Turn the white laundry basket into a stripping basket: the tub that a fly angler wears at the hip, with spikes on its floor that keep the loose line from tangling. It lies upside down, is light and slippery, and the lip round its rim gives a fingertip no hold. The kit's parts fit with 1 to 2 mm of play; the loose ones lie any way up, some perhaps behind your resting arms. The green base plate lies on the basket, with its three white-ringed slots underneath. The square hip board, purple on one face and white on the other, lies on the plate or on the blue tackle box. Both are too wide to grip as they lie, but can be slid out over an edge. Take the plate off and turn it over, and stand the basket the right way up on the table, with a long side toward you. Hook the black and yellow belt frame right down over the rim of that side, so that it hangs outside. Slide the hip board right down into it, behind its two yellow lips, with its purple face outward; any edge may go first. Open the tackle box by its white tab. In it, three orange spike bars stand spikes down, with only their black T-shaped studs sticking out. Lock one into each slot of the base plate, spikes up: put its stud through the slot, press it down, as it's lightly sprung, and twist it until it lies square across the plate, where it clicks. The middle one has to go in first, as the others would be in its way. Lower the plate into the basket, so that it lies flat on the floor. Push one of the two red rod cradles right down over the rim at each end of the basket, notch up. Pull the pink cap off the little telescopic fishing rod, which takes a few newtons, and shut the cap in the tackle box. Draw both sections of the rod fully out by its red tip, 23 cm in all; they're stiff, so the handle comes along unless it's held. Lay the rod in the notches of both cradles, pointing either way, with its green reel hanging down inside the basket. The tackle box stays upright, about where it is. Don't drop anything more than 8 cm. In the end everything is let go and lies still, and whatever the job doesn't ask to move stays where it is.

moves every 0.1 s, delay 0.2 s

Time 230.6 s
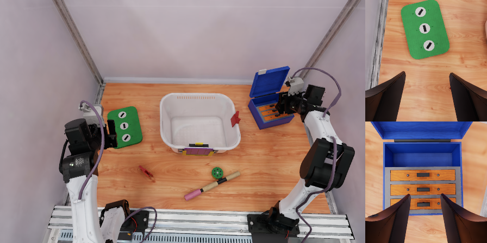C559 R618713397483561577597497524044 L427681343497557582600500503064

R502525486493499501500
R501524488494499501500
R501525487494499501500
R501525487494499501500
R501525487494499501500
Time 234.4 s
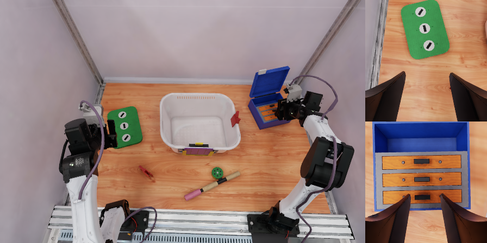C559 R619722393484565574597498523044 L427681343497557582600500503064

R498518492497499501500
R497519491497499501500
R497518490497499502500
R498516490497499501500
R498514491497499501500
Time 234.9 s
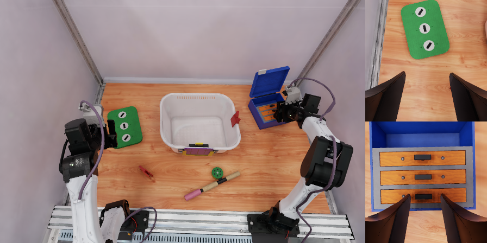C559 R619725392483566574597499523044 L427681343497557582600500503064

R498514491497499501500
R500500500500500500500
hold
hold
hold
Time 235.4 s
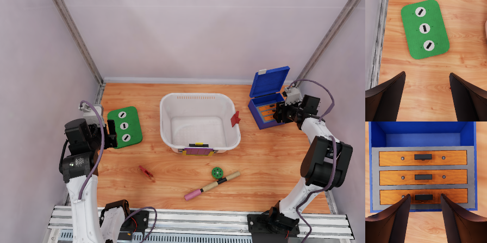C559 R619726393483565574597498523044 L427681343497557582600500503064

R500501499500500500460 L512498501503505499500
R500501499500500500460 L525496502506510497500
R500501499500500500470 L532494502508514497500
R501501499499500500476 L534493503509515496500
R501489499499500500476 L532493504509514495500
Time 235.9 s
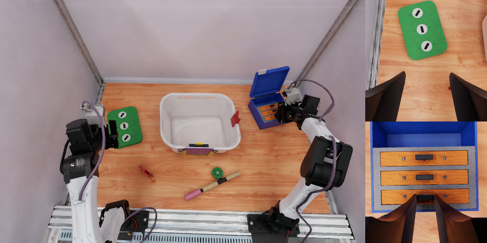C559 R618726393483564574597499524025 L430681343501556583600500499064

R501477499499500500476 L533493505508514494500
R501463499 L535494505508515494500
R501451498 L536493505509515494500
R499443497 L535492505509515494500
R496438495501500501490 L534491504509514494500
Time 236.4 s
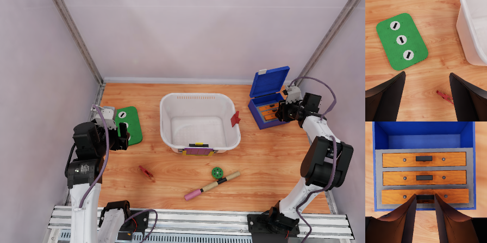C559 R619723393482566573597500524025 L442679344519548586598497481064

R485438491500499505490 L530491505509512494500
R473444485496499511490 L527492504508511494500
R466457481493498514490 L522494503507509495500
R457463478491497518490 L522493503507509495496
R453464476490496520490 L523493503507510495500
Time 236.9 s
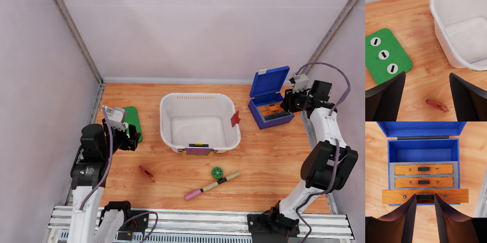C559 R618705394481565574597501523025 L453677345534540585594494465064

R454463475491496520490 L523493502506510495500
R453459475492496521490 L524493502507511495500
R452460474491496522490 L526493502507511495500
R453461474491496521490 L526494502506511496500
R452459473491496522490 L526493502507511495500
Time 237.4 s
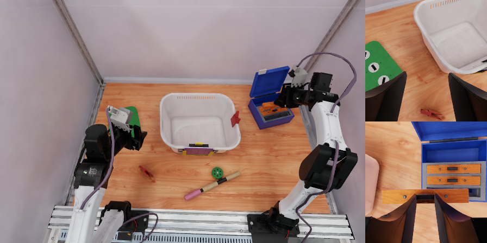C559 R606696391467566568595521525025 L460675345545533583589493455061

R451460472491496522490 L525492503507511495500
R454463472491496521490 L523496503506510495500
R453462471491496522490 L524496502505510496500
R451460470491496523490 L524495502506510496500
R455461471492496521490 L522495502505509496500
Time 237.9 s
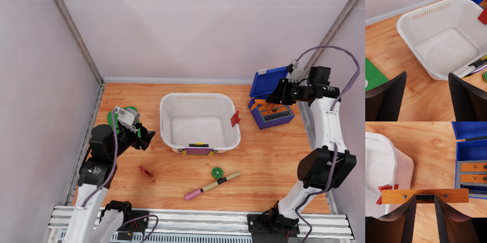C559 R592686387452563561587542525025 L468673346556526579582494444061

R453459470492496522490 L522496502505509495500
R451458470492496523490 L523496502505510495500
R455460471493496521490 L521497501505510496500
R453462470492496522490 L523496501505511496500
R452465470491495523490 L525495501506511495500
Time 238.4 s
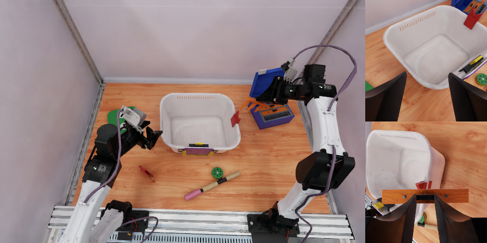C559 R578678382438556555576562522025 L476672346565519574576494435061

R458472473492496521490 L524495501506510496500
R461476475493496519490 L527495501506512495495
R465479478494496517490 L529493501507513495495
R461478478494496519490 L532493501508514494500
R456477476493495521490 L533494500508515494500
